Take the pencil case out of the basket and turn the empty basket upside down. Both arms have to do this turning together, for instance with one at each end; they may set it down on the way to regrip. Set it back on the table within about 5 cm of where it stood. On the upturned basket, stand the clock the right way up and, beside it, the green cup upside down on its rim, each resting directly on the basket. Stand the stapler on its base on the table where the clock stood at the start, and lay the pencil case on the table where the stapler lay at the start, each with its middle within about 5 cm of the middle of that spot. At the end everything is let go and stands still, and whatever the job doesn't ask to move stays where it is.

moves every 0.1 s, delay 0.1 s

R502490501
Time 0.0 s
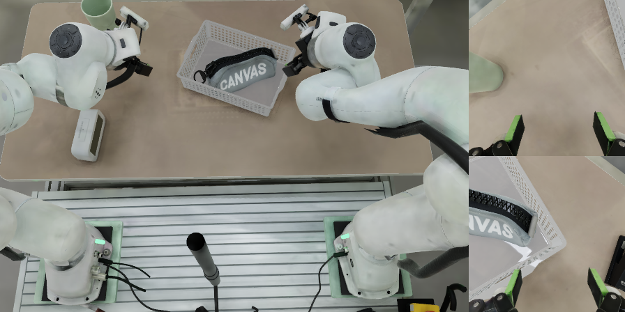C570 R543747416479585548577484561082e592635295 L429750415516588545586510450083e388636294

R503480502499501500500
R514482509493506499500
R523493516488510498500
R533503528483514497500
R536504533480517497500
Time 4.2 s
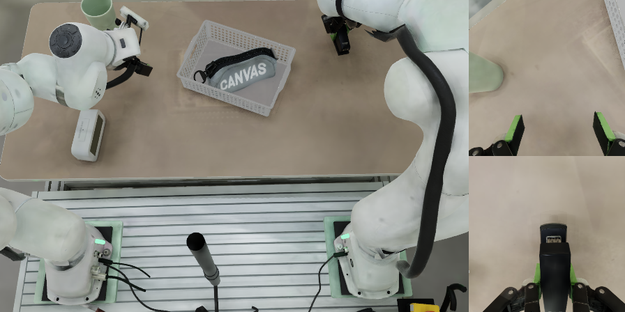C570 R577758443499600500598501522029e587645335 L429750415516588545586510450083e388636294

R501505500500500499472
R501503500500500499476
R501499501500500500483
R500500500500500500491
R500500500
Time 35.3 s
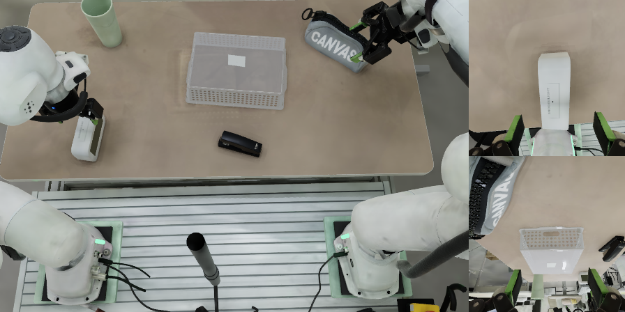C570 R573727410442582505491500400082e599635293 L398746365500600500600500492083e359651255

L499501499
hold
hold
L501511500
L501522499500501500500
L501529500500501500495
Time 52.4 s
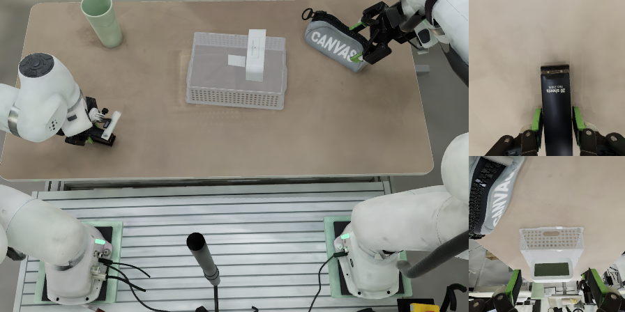C570 R573727410442581505491500400082e599635293 L398769367500600500472500404041e369641270

L500486499500500500522
L500473499500500500514
L499457507499500499523
L499453514498500497515
L496464535497500491514
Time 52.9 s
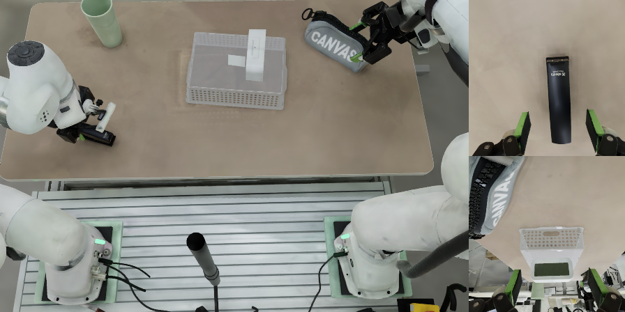C570 R573727410442581505491500400082e599635293 L398757369501600500472501404073e367644265

L494478549496499486506
L490491563495499483500
L493490566495500483500
L490489566495500483500
L487492565495500483500
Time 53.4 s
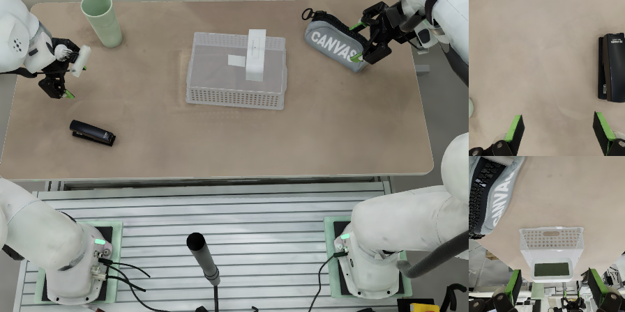C570 R573727410442581505491500400082e599635293 L393747397526596495474502403083e370639290

L489495556495500480500
L492497547494500478500
L490498544494499474500
L489498547494499471500
L487500548493499468500
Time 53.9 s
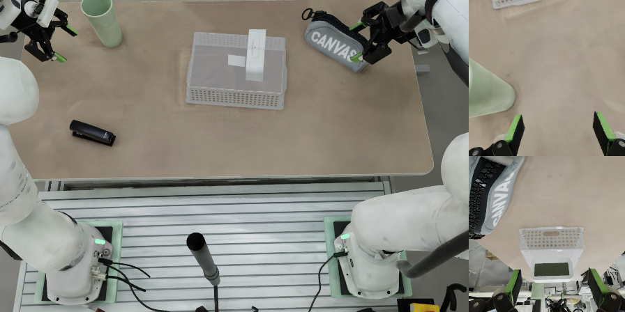C570 R573727410442581505491500400082e599635293 L386746423561578487478501402083e390647331

L486500547493499468500
L485499547494499470500
L486501547493499471500
L490503540494500472500
L493504533495500474500
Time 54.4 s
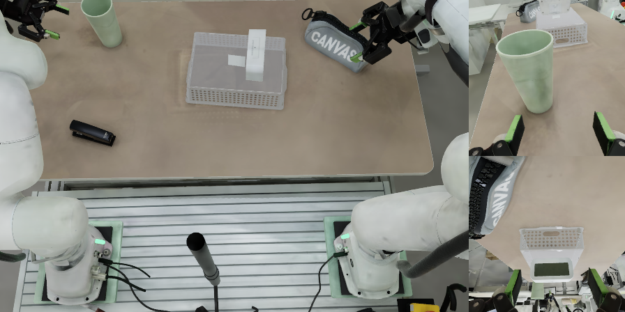C570 R573727410442581505491500400082e599635293 L379748445593532483482500402083e373681365

L504506523497499483500
L512508517499500491500
L518509508
L518510504
L509506500
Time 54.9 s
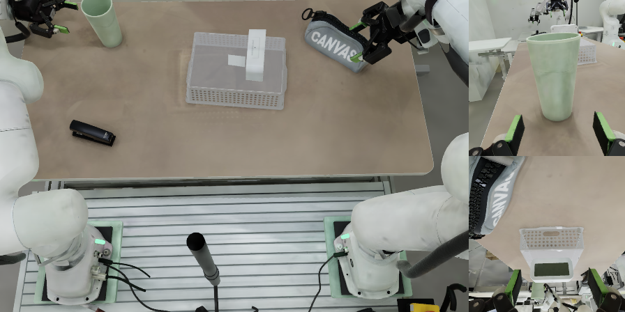C570 R573727410442581505491500400082e599635293 L383754454598511482481499402083e361704369

L502500500
L497496500
L497498500
hold
hold
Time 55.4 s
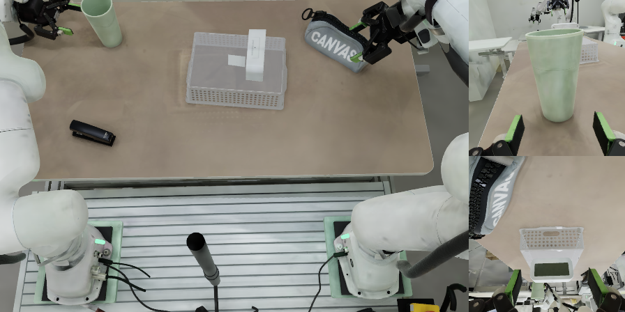C570 R573727410442581505491500400082e599635293 L384755453598511482482499402083e362703370

hold
hold
hold
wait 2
L513502497
L525505494
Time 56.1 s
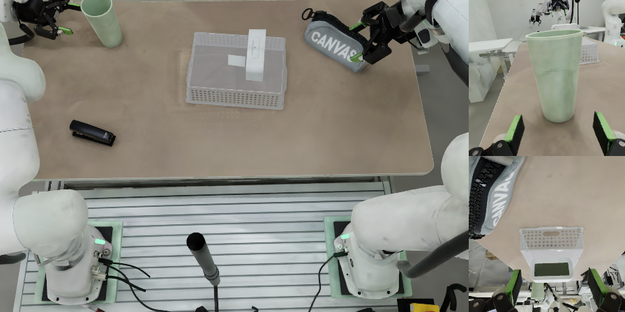C570 R573727410442581505491500400082e599635293 L385755453598510482482500402083e363702370

L536509492
L536508493
L530506492
L528504493
L525502493
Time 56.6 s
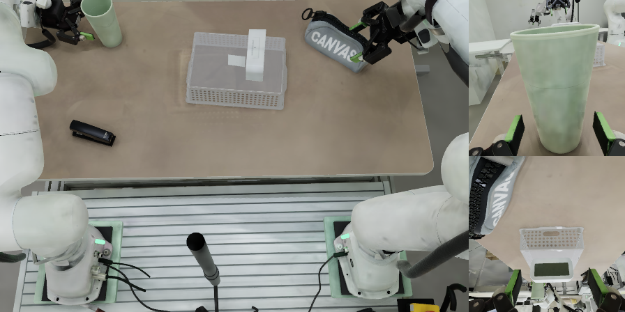C570 R573727410442581505491500400082e599635293 L401758451598510482482500402083e373694370

L524501494
L512501496
L503501499
L497501499
hold
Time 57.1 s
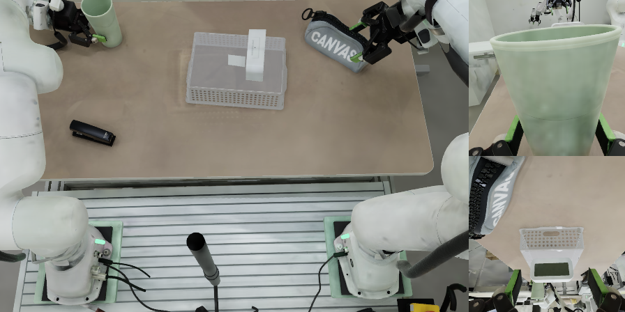C570 R573727410442581505491500400082e599635293 L409758449598510483483500402083e378689369

hold
hold
L500501500500500501460
L500500500500500500460
L500500500500500500460
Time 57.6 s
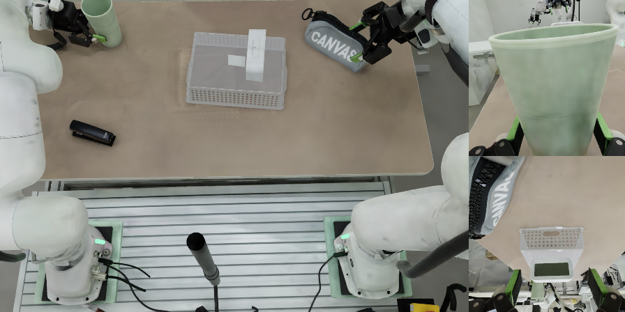C570 R573727410442581505491500400082e599635293 L409758449598510482482500402077e378689369

L500499500500500500460
L500491500500500500460
L500482500500500500460
L500469500
L500463499
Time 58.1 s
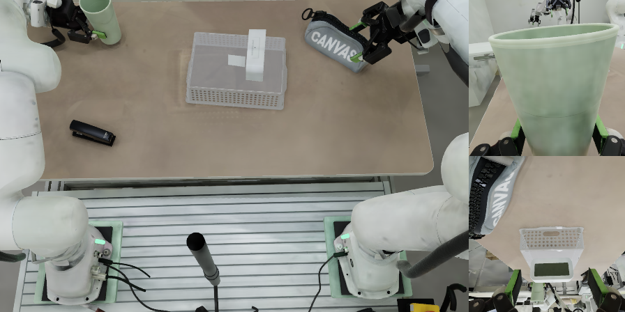C570 R573727410442581505491500400082e599635293 L408753449598510482482501402074e378686368

L500477499
L500494499
L501505500
L501501501
L501498501
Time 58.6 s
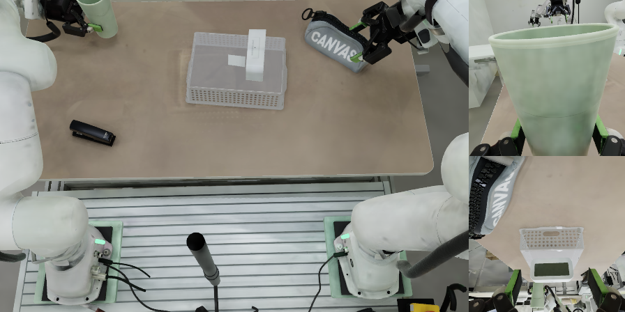C570 R573727410442581505491500400082e599635293 L408746449598511482482500402074e378682366

hold
hold
hold
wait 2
L503498499496500501490
L506497498492500501490
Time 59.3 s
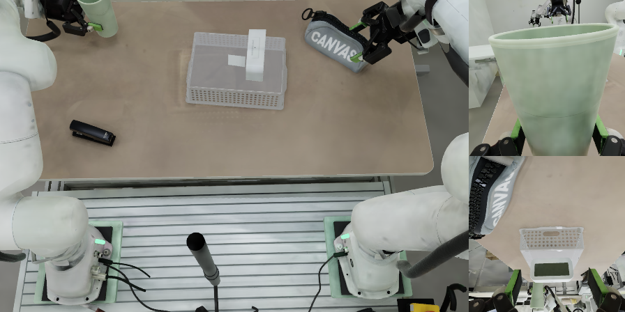C570 R573727410442581505491500400082e599635293 L409746449598511482482499402074e378681366

L513493495487500502490
L516490492483500503490
L523486490477499504490
L527486488473499505490
L529486487472499505490
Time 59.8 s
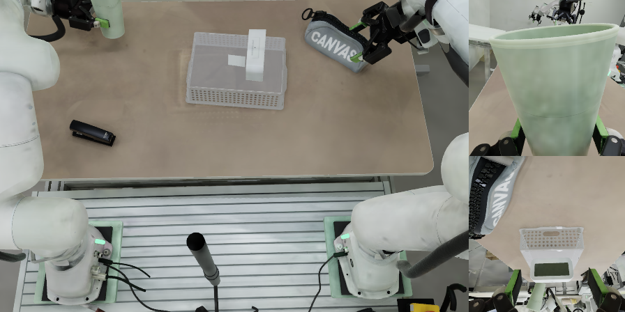C570 R573727410442581505491500400082e599635293 L417741446597509479483466407074e382677364

L529486487471499506490
L528486488471499506490
L528487488472499505490
L528488488472499505490
L528488488471499505490
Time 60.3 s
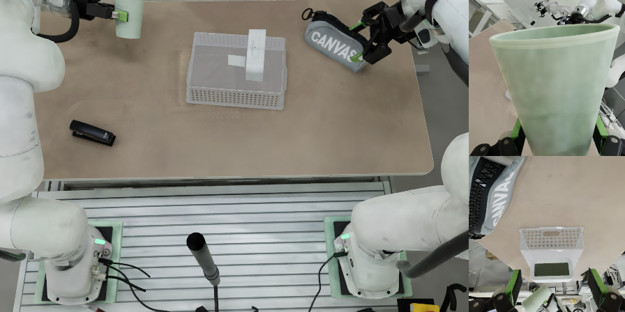C570 R573727410442581505491500400082e599635293 L433734439597506476490422438074e388669359

L528487489471499505490
L528488489471498505490
L528490489472498505490
L528490488472499505490
L527490489471499504490
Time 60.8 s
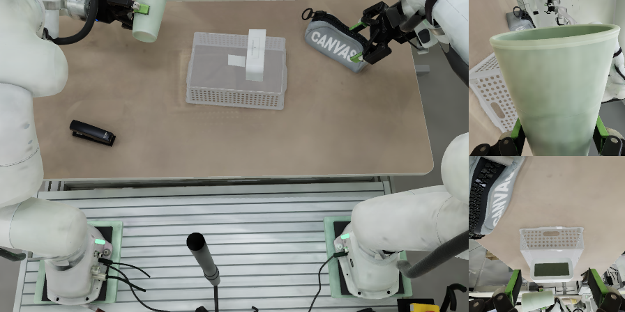C570 R573727410442581505491500400082e599635293 L448729434597501476498401488074e393662353

L526491490471499504490
L525492490471499504490
L525492490471499504490
L525493490471498504490
L525493489471499504490
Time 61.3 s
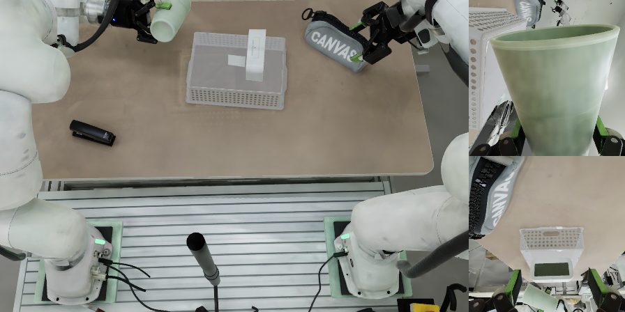C570 R573727410442581505491500400082e599635293 L461725428597495478505410543074e397658349

L525493489472499504490
L525494491472499503490
L524495491471498504490
L525495490471499504490
L525495489471499504490
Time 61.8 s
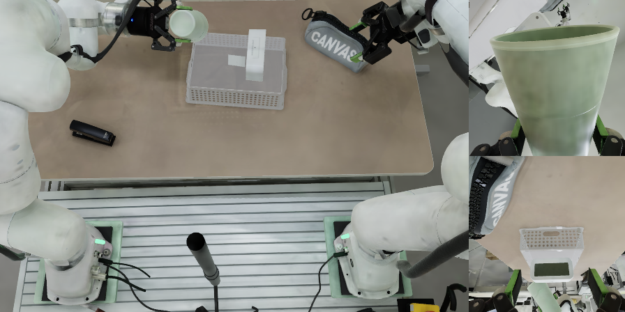C570 R573727410442581505491500400082e599635293 L475722423598490484508446584074e399654343

L525496490471499503490
L523499491474499503490
L521500492476499504490
L515503494482499503490
L510505495488499502490
